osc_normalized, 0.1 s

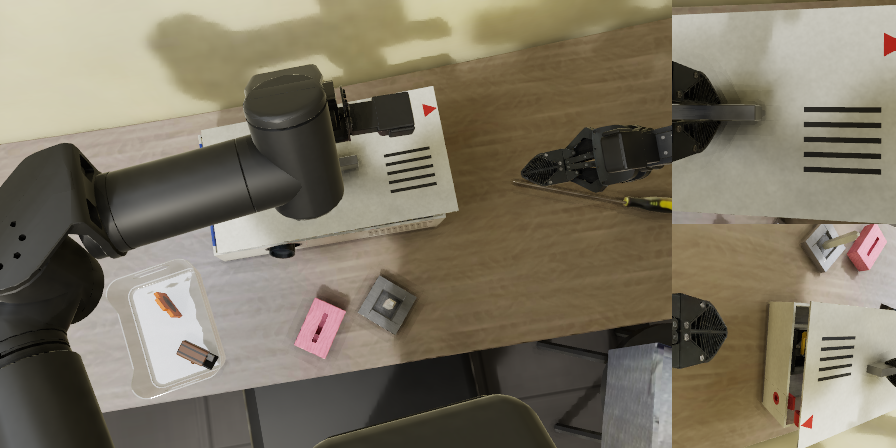R 379 -289 150, 11 62 -78, 99 0 14, 0. L 432 14 146, 0 -9 -100, -100 -1 0, 14. Camera 202 34 990, 16 -3 -99, -16 -99 0

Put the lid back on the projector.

[0.000, 0.000, 0.000, 0.000, 0.000, 0.000, 1.00, 0.001, 0.001, -0.018, 0.000, 0.000, 0.000, 1.00]
